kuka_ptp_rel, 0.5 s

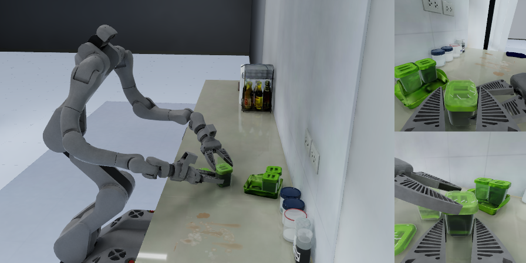R joints -68 -33 -5 -100 23 -6 20, 561 -185 42, 81 47 -34, 50 -87 0, 62. L joints 39 6 24 -88 4 23 -39, 584 -159 93, 46 -80 -38, -87 -50 0, 79. Camera 643 -1827 873, -10 93 -34, 99 11 0

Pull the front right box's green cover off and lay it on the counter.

R: GRIP(21.3)
L: PTP_REL {A1 0.00, A2 -0.03, A3 0.03, A4 0.00, A5 0.01, A6 0.00, A7 -0.05}
L: GRIP(65.3)
